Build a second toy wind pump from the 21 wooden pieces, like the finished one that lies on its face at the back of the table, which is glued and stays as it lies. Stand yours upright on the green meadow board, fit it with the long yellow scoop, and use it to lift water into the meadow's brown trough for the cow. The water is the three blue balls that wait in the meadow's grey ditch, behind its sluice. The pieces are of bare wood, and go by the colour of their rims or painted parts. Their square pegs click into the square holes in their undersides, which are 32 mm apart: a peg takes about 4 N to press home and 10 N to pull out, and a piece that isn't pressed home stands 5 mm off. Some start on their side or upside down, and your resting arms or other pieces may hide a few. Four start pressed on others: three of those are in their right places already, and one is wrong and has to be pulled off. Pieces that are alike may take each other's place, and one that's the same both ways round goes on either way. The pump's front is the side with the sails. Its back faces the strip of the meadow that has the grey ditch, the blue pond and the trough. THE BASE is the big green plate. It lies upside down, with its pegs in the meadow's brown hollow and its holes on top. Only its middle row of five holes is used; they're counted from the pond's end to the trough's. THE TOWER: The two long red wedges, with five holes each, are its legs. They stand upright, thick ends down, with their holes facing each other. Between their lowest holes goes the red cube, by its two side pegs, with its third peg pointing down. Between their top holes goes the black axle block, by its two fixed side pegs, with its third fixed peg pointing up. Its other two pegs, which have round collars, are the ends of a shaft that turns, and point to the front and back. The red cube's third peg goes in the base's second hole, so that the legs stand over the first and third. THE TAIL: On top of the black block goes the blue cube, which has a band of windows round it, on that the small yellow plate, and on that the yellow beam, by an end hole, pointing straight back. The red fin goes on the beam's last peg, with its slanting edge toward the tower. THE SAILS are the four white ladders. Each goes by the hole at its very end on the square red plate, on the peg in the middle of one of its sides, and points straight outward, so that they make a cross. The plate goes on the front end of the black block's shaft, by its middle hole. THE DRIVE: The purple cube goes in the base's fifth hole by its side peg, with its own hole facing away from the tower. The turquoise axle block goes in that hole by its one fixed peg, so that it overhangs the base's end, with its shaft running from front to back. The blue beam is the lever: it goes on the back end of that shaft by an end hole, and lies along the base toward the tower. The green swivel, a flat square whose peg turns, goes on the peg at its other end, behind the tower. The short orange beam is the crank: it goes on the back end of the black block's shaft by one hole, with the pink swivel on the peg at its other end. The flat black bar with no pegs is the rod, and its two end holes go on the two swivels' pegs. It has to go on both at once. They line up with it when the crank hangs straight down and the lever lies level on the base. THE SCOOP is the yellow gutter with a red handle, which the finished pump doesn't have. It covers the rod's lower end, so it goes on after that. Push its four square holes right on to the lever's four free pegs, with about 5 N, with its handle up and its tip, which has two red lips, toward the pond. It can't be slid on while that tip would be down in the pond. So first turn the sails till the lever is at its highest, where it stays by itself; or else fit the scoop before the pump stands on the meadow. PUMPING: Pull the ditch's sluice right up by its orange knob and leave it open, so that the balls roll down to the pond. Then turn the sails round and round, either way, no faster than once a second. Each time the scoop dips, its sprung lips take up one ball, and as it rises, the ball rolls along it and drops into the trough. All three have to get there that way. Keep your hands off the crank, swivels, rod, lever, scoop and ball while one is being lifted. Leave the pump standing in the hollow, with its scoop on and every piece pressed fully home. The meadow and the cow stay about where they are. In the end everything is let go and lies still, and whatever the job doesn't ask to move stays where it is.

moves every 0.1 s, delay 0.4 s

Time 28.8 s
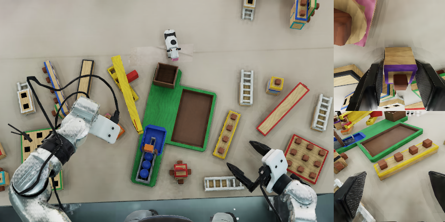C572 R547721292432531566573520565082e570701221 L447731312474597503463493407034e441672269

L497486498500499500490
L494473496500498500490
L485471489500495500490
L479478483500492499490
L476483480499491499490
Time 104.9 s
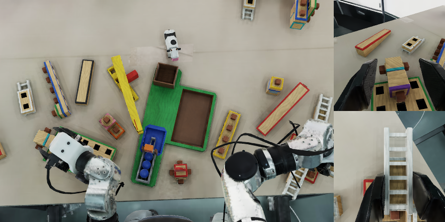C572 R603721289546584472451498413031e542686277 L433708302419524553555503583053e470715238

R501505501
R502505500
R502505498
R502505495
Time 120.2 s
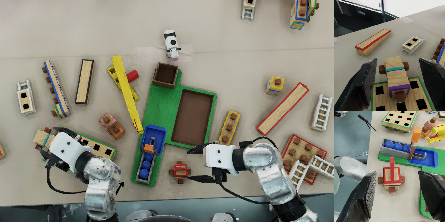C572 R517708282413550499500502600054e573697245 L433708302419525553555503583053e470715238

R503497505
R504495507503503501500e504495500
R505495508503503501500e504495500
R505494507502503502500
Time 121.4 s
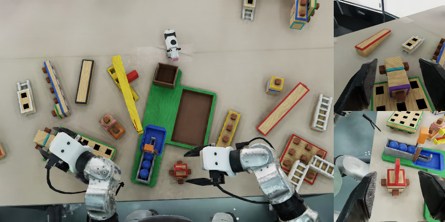C572 R516709281413550496497502600054e574696245 L433708302419525553555503583053e470715238

hold
R495509500
R492516501500500501500
R490521500
R493518500
R494515499
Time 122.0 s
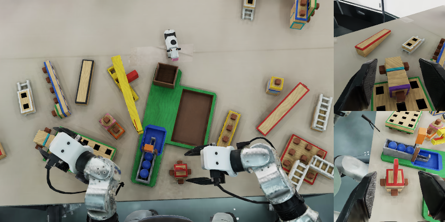C572 R516709281413549497497501600054e574696245 L433708302419525553555503583053e470715238

R495513499
R495512499
R495511499
R495511499
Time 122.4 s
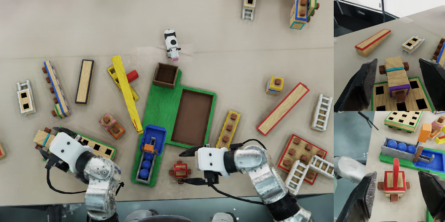C572 R513714282412548497497501600054e572698245 L433708302419525553555503583053e470715238

R495510498
R496510498
R497507498
R498505498
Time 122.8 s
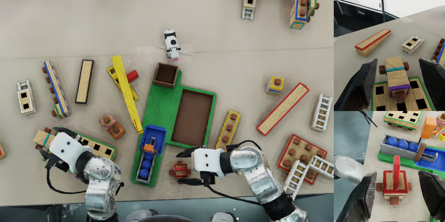C572 R511717282412548497497501600054e570700245 L433708302419525553555503583053e470715238

R499503498
R499503499
R499503499
R499503498
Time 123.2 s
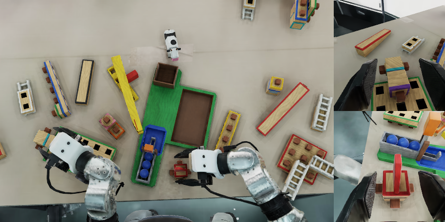C572 R510719282412548497497501600054e570700245 L433708302419525553555503583053e470715238

R499502498
hold
hold
hold
hold
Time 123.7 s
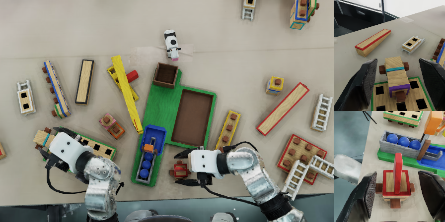C572 R510720281413549497497501600054e569700245 L433708302419525553555503583053e470715238

R500500500499500500460 L500500500500500500480
R500500500499500500460 L500500500500500500480
R500500500500500500460 L500500500500500500490
R500500501500500500470
R500500501500500500470
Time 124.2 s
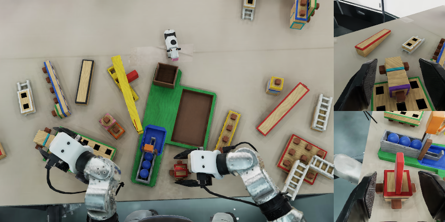C572 R510720281413549497497501600047e569701245 L433708302419525553555503583048e470715238

R500500500500500500470
R500490501 L503500507501505500500
R500480501 L506500513502511500500
R499473502505499502490 L510501520503516500500
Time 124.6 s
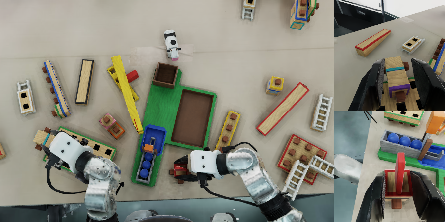C572 R510720281413549497497501600031e569701245 L433708302419525553555503583034e470715238

R498472504509499503490 L513501524503519499500
R498477506513498503490 L515501526503521499500
R498482507515498502490 L516501526503522499500
R498486508517498502490 L516501525503522499500
R498489509517499502490 L516502524503522499500
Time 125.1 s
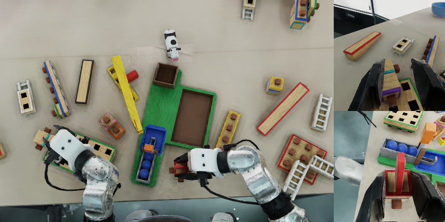C572 R510714282413549498497498600031e570699246 L435708307426522564566501575034e467715237

R498491509517499502490 L517501521503522499500
R498492509517499502490 L517501519503522499500
R498492509517499502490 L518500517502522499500
R499493509517499502490 L517499515502522499500
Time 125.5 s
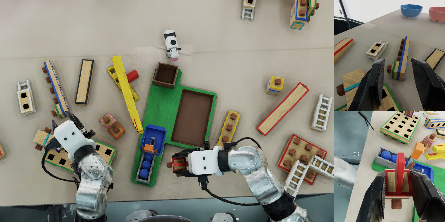C572 R509710283411546502494485599031e571699246 L440708315444520580582499557034e463715237

R498493509517499502490 L517498512502522499500
R498493509517499502490 L517497511503522498500
R498493508517499502490 L517497509502521498500
R499493508516498502490 L517497507502521498500
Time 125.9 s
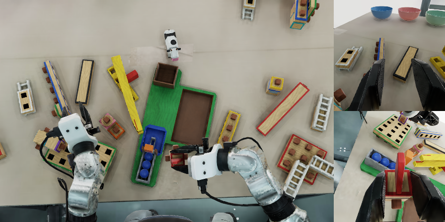C572 R508708285410543509493465594031e570699246 L447709322469518593595498532034e456713237

R499493508516498503490 L517494505503521499500
R498493508517499503490 L516494503503521499500
R498492508517499503490 L518493501503521498500
R498493508517499502490 L519492499503521497500
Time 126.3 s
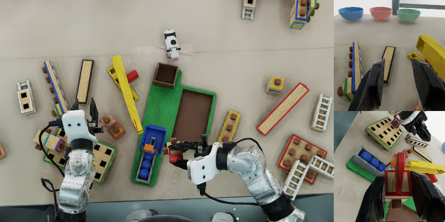C572 R507706288409538515492447585031e570700245 L454709326497517598600496504034e451711237

R498493508517499502490 L520490497503521496500
R498492508517498502490 L520489495504521496500
R498492508517498502490 L520489493504521496500
R498492508517498502490 L519488491505521496500
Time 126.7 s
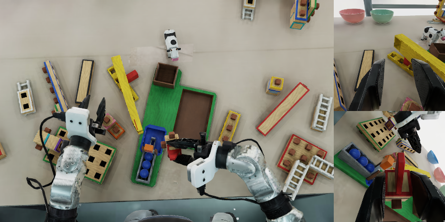C572 R506705290407532520493432573031e568701245 L462709326524516596597496476034e446708238

R498492507517498503490 L517487489505521496500
R498492507516499503490 L515487488505521496500
R498492507516499503490 L513487486504520496500
R498492507517498502490 L512487485504520496500
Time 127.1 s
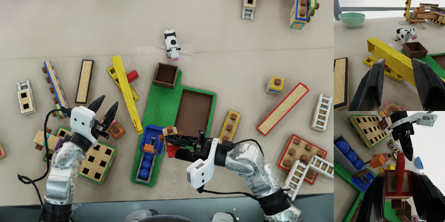C572 R505704293406525524493419558031e567702246 L471707324550512586586492450034e443706239

R498492507517498502490 L509487483505521497500
R498492507516498502490 L507487482506521497500
R498492506515499502490 L505488481505520497500
R499493506514499502490 L503488481505519497500
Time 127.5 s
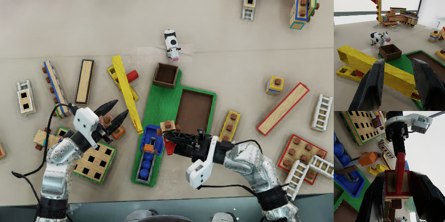C572 R504703295405518526495409541031e566702248 L478705319572507569569491428034e442705241

R500494504510499502490 L500489488504512498500
R500495504508499502490 L499490490504510498500
R499494503508499502490 L499490491504510498500
R499494503508499502490 L498490491504509498500
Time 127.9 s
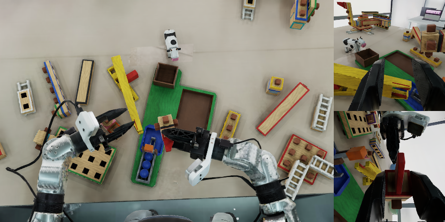C572 R503701298404511527496403523031e564702251 L483702312588502547547493412034e440703244

R500495502505499501490 L497492495503505498500
R500496502504500501490 L499492498503503499500
R500495502504500502490 L501492500503503499500
R500495503505500502490 L503491500503503499500
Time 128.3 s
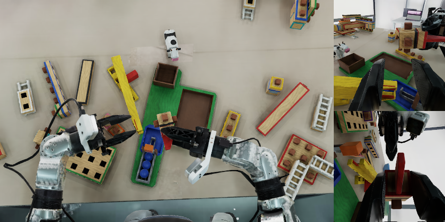C572 R502701299404506526497401511031e563702252 L485701306596499529529495404034e440702246

R500495502504499502490 L503492500502503498500
R500495502504499502490 L503493500502502498500
R500495501 L500493501
R500496501 L497494503
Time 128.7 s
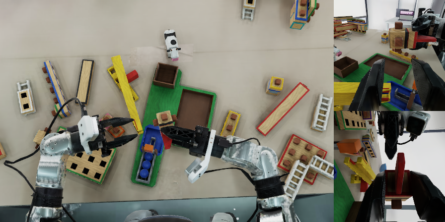C572 R502701300404504526497400506031e562702253 L486700304597499522522496403034e440702246

R500495501 L497494503
R500496501 L496494503
R500496501 L496494503
R500497501 L496494503
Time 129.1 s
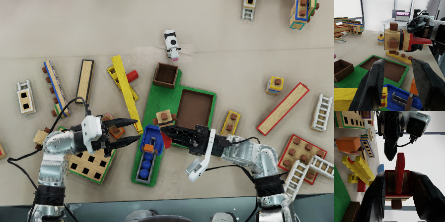C572 R502701300403503525498400503031e562702253 L488700303598498519519496402034e441702247

R500498500 L498496502
L499497501
hold
hold
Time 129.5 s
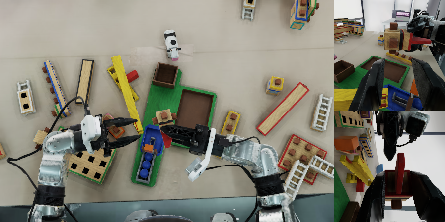C572 R502700301403502525498400502031e562702254 L487699303598497519519497402034e441702247

hold
hold
L508498503501501501500
L515497505502501501500
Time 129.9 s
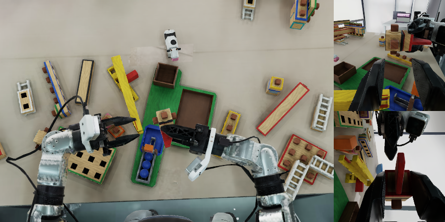C572 R502700301403501525499400502031e562702254 L487698304598496520520498402034e441701248

L519499505502501502500
L515502503
L513502502
L512502502
L512503501
L511503501
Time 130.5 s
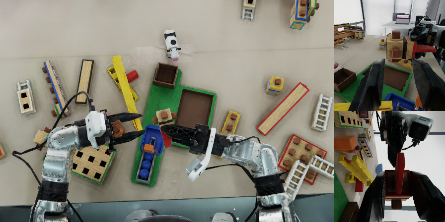C572 R502699301403501525499400502031e562702254 L491696305598496519519500402034e442702250

L510502501
L510502501
L509502501
L506502500
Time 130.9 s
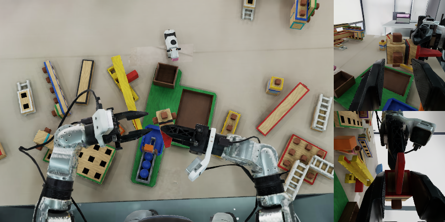C572 R502699301403501525499400502031e562702254 L494696306598496519519500402034e443702251

L504502500
L503502499
L503502499
L502502499
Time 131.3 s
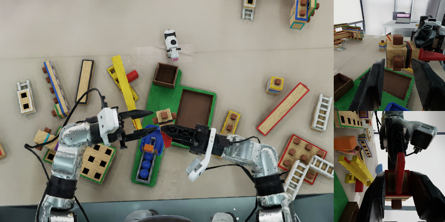C572 R502699301403501525499400502031e562702254 L497696307598496519519500402034e444702252

L502502499
L502502499
hold
hold
hold
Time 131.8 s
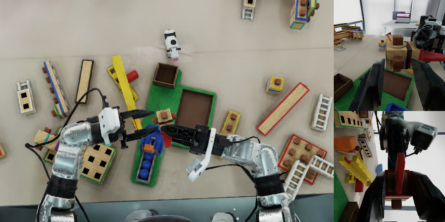C572 R502699301403501525499400502031e562702254 L497696307598497519519500402034e445702252

hold
L500500500500501500466
L500500500500501500466
L500500501500500500482
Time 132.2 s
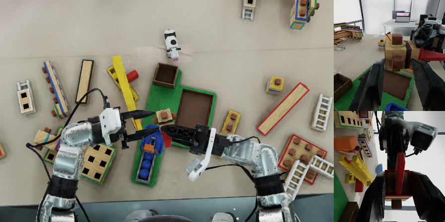C572 R502699301403501525499400502031e562702254 L498696307598497519519500402034e445702252

L500500499500501500488
L500500499500501500488
L500500499500501500488
hold
